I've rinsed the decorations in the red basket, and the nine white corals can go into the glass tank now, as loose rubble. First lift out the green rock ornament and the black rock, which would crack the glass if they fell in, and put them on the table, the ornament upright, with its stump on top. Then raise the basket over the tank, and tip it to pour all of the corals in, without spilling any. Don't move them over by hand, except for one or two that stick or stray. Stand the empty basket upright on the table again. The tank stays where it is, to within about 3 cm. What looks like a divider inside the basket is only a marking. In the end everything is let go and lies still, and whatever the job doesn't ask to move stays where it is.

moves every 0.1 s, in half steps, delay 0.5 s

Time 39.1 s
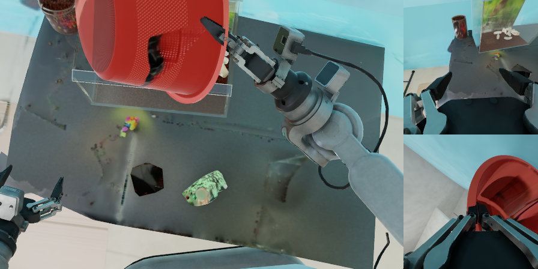C580 R499688322424451542478581555005e611715220 L419776281517561577598499479100e402679146

R582504437540482459495e571388492
R577516440540484459495e557390493
R573530446538486459495
R569538446540484457495
R565548445540482459495
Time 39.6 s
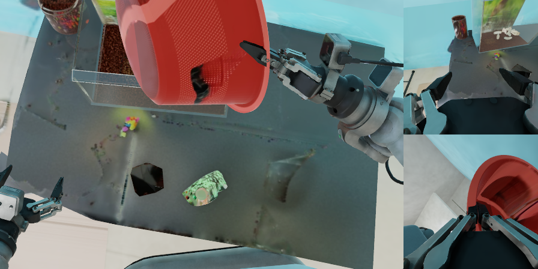C580 R515685311412460526487572568005e627697219 L419776281517561577598499479100e402679146

R561554447540482459495
R558564449538482459495
R556566453537482461495
R553572460539484465495
R549578462539484465495
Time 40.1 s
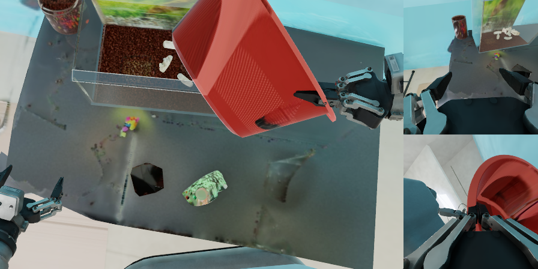C580 R534691296400490501496544590005e641669218 L419776281517561577598499479100e402679146

R545588464537484465495
R541592465537482467495e499486470
R539598467537482467495e500476472
R539606467535484467495
R535610471535486471495
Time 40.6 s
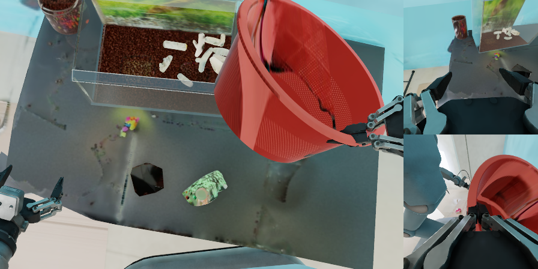C580 R549709283405530487490512599005e642664211 L419776281517561577598499479100e402679146

R530614474532486473495
R526616476528486476495e496496478
R526616478526488480495e496502482
R524606476513494489495
R520596482
